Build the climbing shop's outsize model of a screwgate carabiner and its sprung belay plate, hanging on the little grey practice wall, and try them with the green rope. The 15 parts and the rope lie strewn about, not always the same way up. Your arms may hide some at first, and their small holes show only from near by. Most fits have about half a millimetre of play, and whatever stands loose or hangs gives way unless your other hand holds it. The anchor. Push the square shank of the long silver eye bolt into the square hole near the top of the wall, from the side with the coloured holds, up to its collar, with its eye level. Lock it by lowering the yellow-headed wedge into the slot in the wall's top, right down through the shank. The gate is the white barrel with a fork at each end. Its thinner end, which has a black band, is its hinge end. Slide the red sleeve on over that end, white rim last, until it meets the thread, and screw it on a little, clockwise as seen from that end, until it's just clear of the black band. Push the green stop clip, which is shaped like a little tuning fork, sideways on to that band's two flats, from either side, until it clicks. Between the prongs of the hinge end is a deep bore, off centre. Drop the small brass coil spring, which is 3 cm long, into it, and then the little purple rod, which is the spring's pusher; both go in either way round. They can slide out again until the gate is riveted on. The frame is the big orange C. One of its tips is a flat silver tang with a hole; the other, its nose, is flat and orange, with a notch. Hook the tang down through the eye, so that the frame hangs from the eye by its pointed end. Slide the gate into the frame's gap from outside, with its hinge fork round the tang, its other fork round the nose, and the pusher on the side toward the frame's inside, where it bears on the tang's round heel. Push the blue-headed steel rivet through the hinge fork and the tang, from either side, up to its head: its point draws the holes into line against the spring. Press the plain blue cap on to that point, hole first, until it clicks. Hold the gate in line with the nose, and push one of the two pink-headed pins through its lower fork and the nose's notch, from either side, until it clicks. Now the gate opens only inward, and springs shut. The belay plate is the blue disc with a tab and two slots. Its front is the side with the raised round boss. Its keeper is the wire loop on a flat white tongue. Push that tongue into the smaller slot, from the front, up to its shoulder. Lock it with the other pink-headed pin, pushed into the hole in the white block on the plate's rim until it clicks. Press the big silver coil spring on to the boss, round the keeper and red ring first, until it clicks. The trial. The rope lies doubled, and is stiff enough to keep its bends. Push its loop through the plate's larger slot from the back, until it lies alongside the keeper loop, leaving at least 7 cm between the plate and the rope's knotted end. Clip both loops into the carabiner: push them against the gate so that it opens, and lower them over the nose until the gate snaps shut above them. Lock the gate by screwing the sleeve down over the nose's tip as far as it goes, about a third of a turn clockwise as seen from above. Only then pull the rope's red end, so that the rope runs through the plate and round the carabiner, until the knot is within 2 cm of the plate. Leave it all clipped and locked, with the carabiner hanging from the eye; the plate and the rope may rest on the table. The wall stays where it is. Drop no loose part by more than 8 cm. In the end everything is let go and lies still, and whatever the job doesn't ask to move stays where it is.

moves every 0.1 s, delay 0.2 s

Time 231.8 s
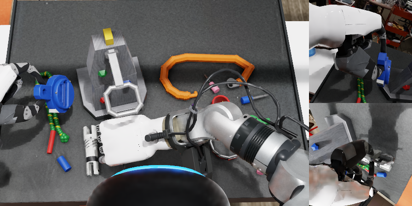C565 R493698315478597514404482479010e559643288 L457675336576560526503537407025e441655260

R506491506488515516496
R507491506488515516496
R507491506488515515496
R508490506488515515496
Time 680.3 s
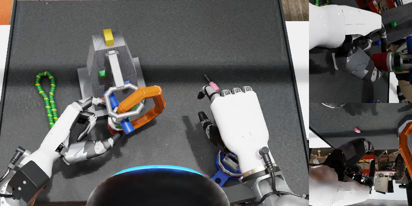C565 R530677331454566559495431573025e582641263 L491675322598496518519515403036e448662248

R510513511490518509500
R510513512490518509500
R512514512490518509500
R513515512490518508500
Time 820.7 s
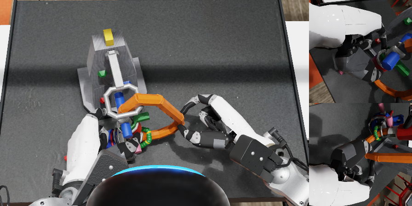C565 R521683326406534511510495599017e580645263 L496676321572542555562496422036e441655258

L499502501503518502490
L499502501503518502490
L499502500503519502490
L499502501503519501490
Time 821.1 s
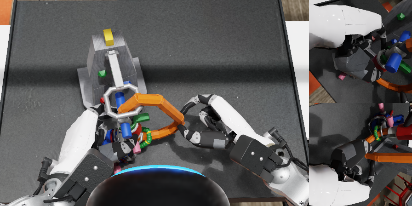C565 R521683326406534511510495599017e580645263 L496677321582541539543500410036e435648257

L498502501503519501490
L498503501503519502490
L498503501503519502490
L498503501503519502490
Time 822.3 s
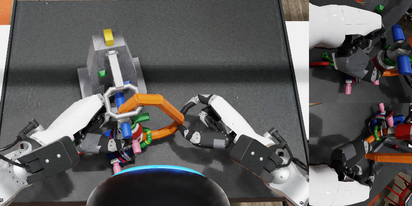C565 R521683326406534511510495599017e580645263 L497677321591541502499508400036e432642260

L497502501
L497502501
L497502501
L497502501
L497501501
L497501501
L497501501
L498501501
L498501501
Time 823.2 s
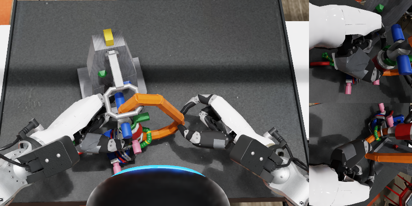C565 R521683326406534511510495599017e580645263 L497677321591542502498508400036e432642260

L498501501
L498501501
L498501501
L498501501
L498501501
L498501501
L498501501
L498501501
L498501501
L498501501500499501523
L498501501500499501523
L499501501500500501518
L503495500502501498505
L504492501503501498500
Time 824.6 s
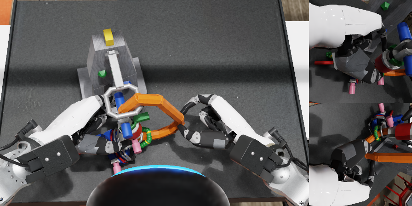C565 R521683326406534511510495599017e580645263 L495680321590544502500505400046e432642260

L505491501504501497500
L505491501504501497500
L505491501504502497500
L505491501503502498500
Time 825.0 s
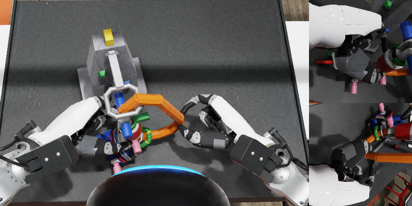C565 R521683326406533511510495599017e580645263 L495680321590544502500504400046e432642260

L505491500502494497500
L506490500501485497500
L507489499500480496500
L506487500500479496500
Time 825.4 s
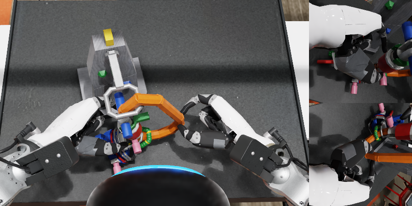C565 R521683326406533511510495599017e580645263 L494681320589544509508503400046e432642259

L505488500499478496500
L506489500499478496500
L506489499499478496500
L504491499499478497500
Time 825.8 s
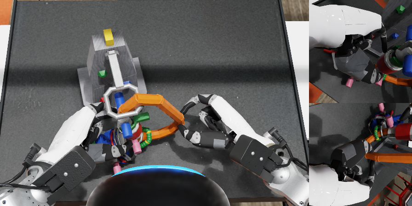C565 R521683326406533511510495599017e580645263 L495680320584543532535499406046e433646256

L503491498499478497500
L503492498498479497500
L502492499500487498500
L502493499501494499500
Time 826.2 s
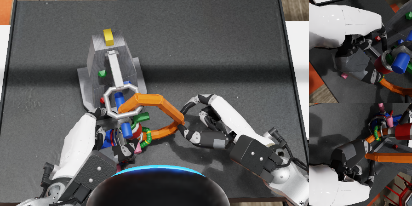C565 R521683326406533511510495599017e580645263 L495679320574543552559495420047e439653256

L501492501503498499500
L505491501503500497500
L505491501503500497500
L505491501503500497500
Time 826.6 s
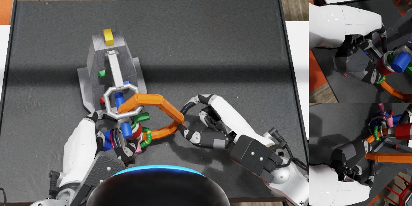C565 R521683326406533511510495599017e580645263 L495680320570546555564495423047e442656257

L505490501503500497500
L506491501503500497500
L506491501503500497500
L506491501503501496500
L505491500503501497500
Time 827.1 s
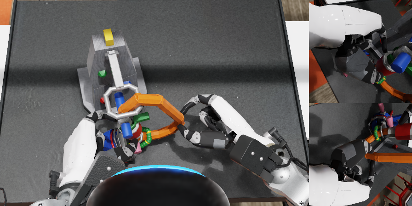C565 R521683326406533511510495599017e580645263 L495679320570545555564495423047e442656257

L505491501503500497500
L505491501503500497500
L505491501503500497500
L505491501503500497500
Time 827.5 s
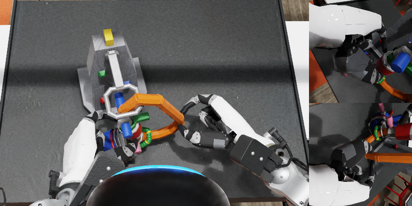C565 R521683326406533511510495599017e580645263 L495679320570545555564495423047e442656257

L505491501503500497500
L505491501503500497500
L505491501503500497500
L506491501503501497500
L505492500502501497500
L503495500
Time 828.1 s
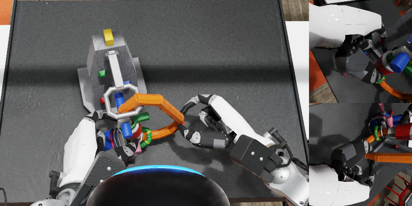C565 R521683326406533511510495599017e580645263 L495678320570544556564495423047e442656257

L502496500
L502497500
L502497500
L502497500
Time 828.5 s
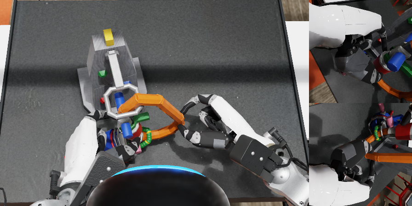C565 R521683326406533511510495599017e580645263 L495678320571543555563495423047e442656257

L502497500
L502497500
L502496501502500499500
L503496501
L502497501502499499495
L502498501501499500495
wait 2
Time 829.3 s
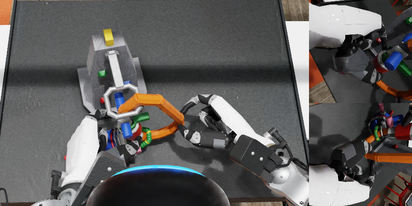C565 R521683326406533511510495599017e580645263 L496677320571542557564495423047e442657257

hold
hold
L500500499500501499460
L500500499500501499460
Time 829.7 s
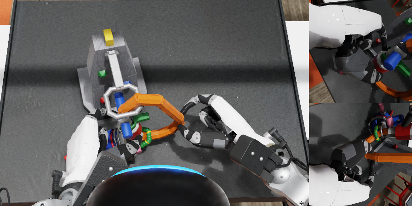C565 R521683326406533511510495599017e580645263 L496677320571542557564496423047e443657257

L500500500500500500469
L500500500501500500469
L500500500500500500469
hold
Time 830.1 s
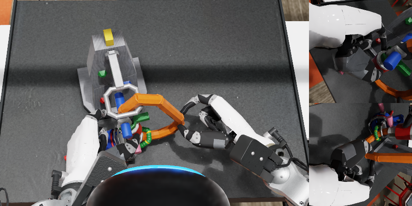C565 R521683326406533511510495599017e580645263 L496677320571542556564495423036e442657257

hold
hold
hold
L500500500502507500490
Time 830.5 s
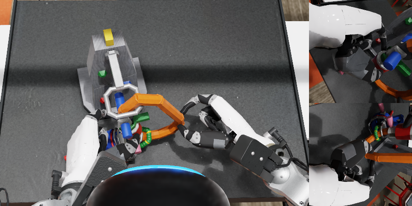C565 R521683326406533511510495599017e580645263 L496677320571542556564495423036e442656257

L500500500503513501490
L500501501504518501490
L500501501504518501490
L500501501504519501490
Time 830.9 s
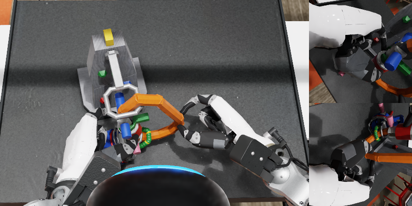C565 R521683326406533511510495599017e580645263 L496677320577541548553498416036e438652257

L500501501504519501490
L500502501504519501490
L500502501504519501490
L499502501504520502490
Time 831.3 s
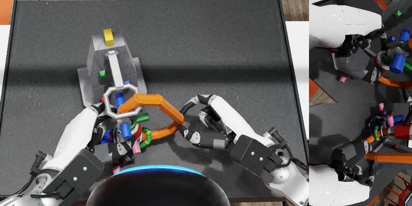C565 R521683326406533511510495599017e580645263 L496677320586540531533502406036e433645256

L498502501504520502490
L498502501503520502490
L498502501503519502490
L497502501502512502490
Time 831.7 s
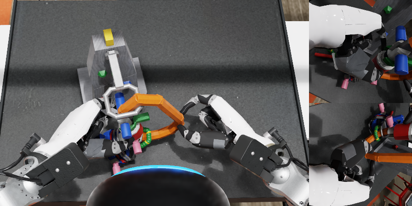C565 R521683326406533511510495599017e580645263 L497677321591540512510506401036e432642258

L497502501501506501490
L497501500
L497501501
L497501501
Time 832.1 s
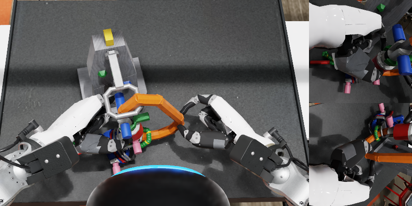C565 R521683326406533511510495599017e580645263 L497678321591540502499508400036e432642260

L497501501
L497501501
L497501501
L497501501
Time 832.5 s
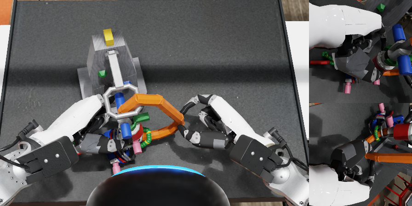C565 R521683326406533511510495599017e580645263 L497678321591540502499508400036e432642260

L497501501
L497501501
L498501501
L498501501
L498501501
L498501501
L498501501
L498501501
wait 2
L499500501500499501523
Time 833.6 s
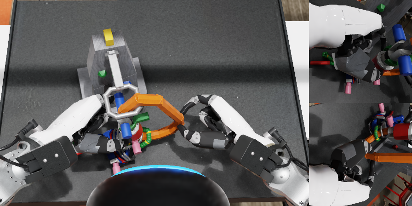C565 R521683326406533511510495599017e580645263 L497678321591540502498508400036e432642260

L499501501500499501523
L499500500500499500518
L501497500501500499505
L502496501
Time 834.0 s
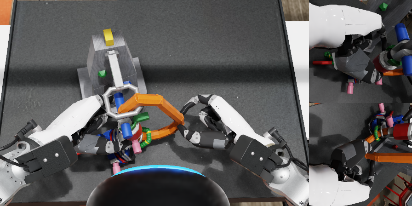C565 R521683326406533511510495599017e580645263 L496679321591542502499506400046e432642260

L502495502
L502495502
L502495502
L502495502
L502495502501492498500
L502495501499484498500
L502495499497479498500
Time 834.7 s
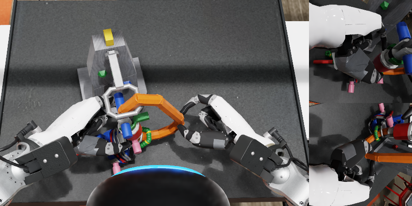C565 R521683326406533511510495599017e580645263 L496679321591542504501507400046e432642259

L501495500497477498500
L501496500496477498500
L501497499496477498500
L501498498496477499500
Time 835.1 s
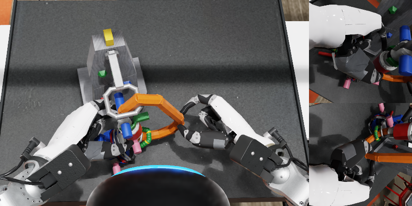C565 R521683326406533511510495599017e580645263 L496678321587541526528503404046e433644257

L501499497496477499500
L501499496495478499500
L500500495495478499500
L500500496497486500500
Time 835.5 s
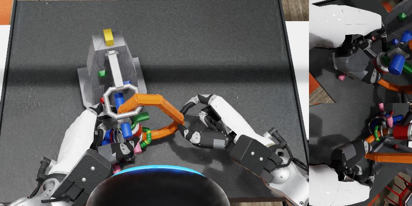C565 R521683326406533511510495599017e580645263 L496677321578540548554497416046e437651256

L500500496499494501500
L499500497
L503498497
L503499497
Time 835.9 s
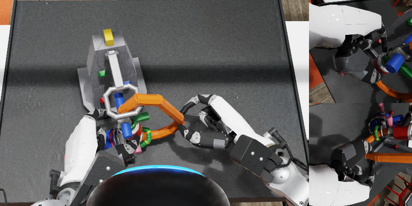C565 R521683326406533511510495599017e580645263 L495678321571542557564496423046e442657257

L503499497
L504498498
L504498498
L504499498
L503499497
L503499497
L503499497
L504498498
L504498498
L503499498
L503499497
L503499497
L503499498
L503498498
L503498498
L503498498
L504498498
L504499497
L504499497
L504499497
L505499497
L506498497
L505498497500502499495
L505499497500502499495
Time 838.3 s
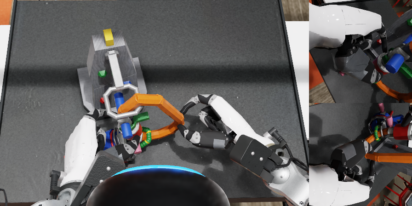C565 R521683326406533511510495599017e580645263 L495677320570542557564496424047e442657257

L505499497
L505498497
L504498497
L504498498
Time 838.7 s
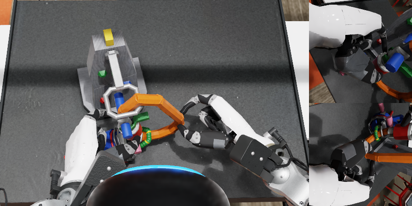C565 R521683326406533511510495599017e580645263 L496678320571543556564496423047e442657257

L504498497500501499460
L504498497500501499460
L503498498501500500469
L503498498501500500469
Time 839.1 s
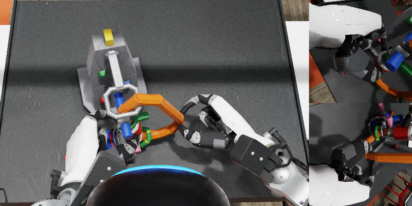C565 R521683326406533511510495599017e580645263 L496678320571543556563495423036e442657257

L503498498501501499469
L503498498
L503498498
L503498498
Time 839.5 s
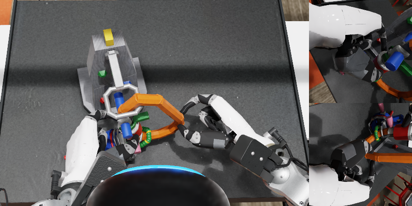C565 R521683326406533511510495599017e580645263 L496678320571543556563495423036e442657257

L503498498
L503498499
L503498499
L503498498
L503498498
L503498498
L503498498
L503498499
L503498498
L503498498
L503498499
L503498498
L503498498
L503498499
L503498499
L503498498
L503498498
L503498498
L503498499
L503498498
L503498498
L503498498
L503498499502507500490
L503499499503514501490
L502499500504518501490
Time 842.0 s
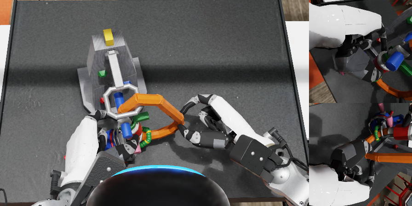C565 R521683326406533511510495599017e580645263 L496678320572542554562495421036e440655257

L503499500504519500490
L503500500504519500490
L503500500504519500490
L502500500504519500490
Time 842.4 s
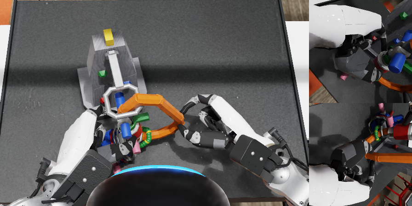C565 R521683326406533511510495599017e580645263 L496678320581542541545499411036e435648256

L502500500504520501490
L502500500505520501490
L502500500504520501490
L502500500504520501490
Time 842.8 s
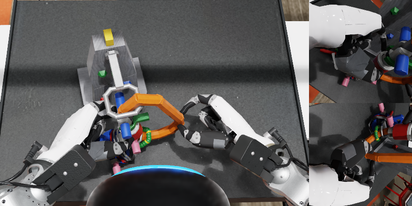C565 R521683326406533511510495599017e580645263 L496678321589541520521503402036e432643257

L501500500504519501490
L501500500503513500490
L502500499501506499490
L502499499
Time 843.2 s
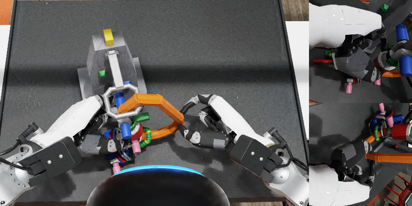C565 R521683326406533511510495599017e580645263 L496678321591542503500507400036e432642259

hold
L502499499
L502499499
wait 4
L501499499501501500523
L501500500500500500523
L501500500500500500517
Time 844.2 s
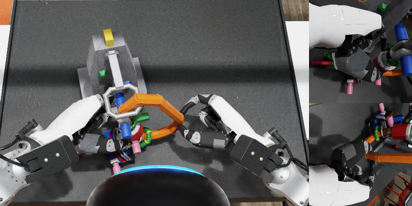C565 R521683326406533511510495599017e580645263 L496678321591542502499507400036e432642260

L500499501501500500505
L499499502
L499499502
L498499502
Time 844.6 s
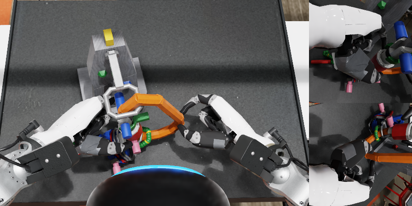C565 R521683326406533511510495599017e580645263 L497679320591541501498507400046e432643260

L497499503
L498499503
L497499503500493500500
L497499502499486500500
L497498501498482500500
L498497502497482500500
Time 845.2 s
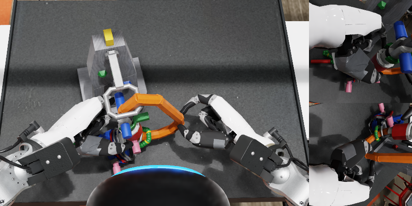C565 R521683326406533511510495599017e580645263 L497679320591541506504506400046e432643259

L497498502497482500500
L497498502497482500500
L497499500498482500500
L497499500498482500500
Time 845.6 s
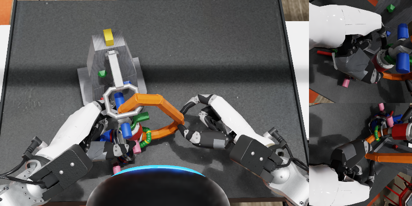C565 R521683326406533511510495599017e580645263 L497678320588541523525502403046e432644257

L497500500498488500500
L498500500499494501500
L497501500
hold
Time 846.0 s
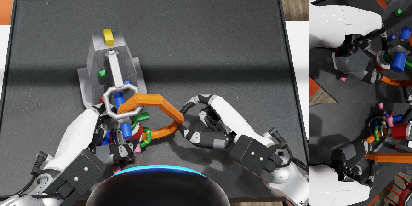C565 R521683326406533511510495599017e580645263 L496678320584541535539500408046e434646256

hold
hold
hold
L499500501
hold
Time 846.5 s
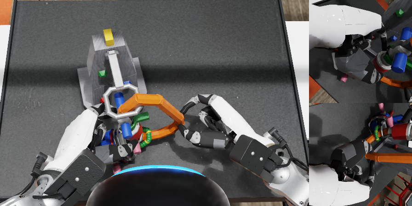C565 R521683326406533511510495599017e580645263 L496678320584542536539500408046e434647256

L499500502501500500496
hold
hold
hold
hold
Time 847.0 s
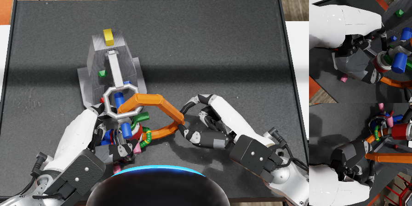C565 R521683326406533511510495599017e580645263 L496678320584541536539500408046e434647256

hold
L500500500500500500460
L500500500500500500460
L500500500500500500468
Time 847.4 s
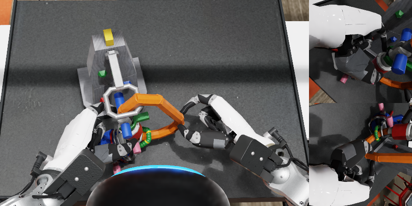C565 R521683326406533511510495599017e580645263 L496678320584541536539501408037e434647256

L500500500500500500468
L500500500500500500468
hold
hold
